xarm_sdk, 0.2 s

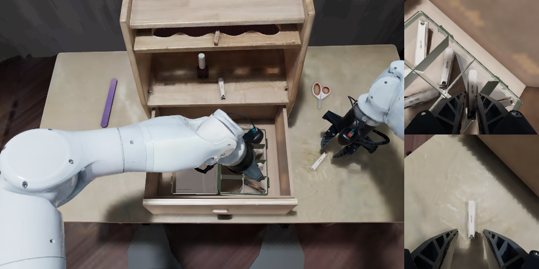R 452 -327 63, -26 23 -94, 67 74 0, 30. L 391 -98 70, 2 -38 -92, -76 -61 23, 13. Camera 150 -9 867, 39 5 -92, 2 -100 -5
right.set_servo_cartesian([451.5, -327.0, 63.5, -179.9, -20.0, 138.1])
right.set_gripper_position(312)
left.set_servo_cartesian([390.7, -97.8, 69.6, 166.0, -17.6, -47.0])
left.set_gripper_position(132)

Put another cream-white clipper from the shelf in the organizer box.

right.set_gripper_position(311)
left.set_servo_cartesian([391.7, -98.7, 61.1, 165.9, -17.7, -46.8])
left.set_gripper_position(0)
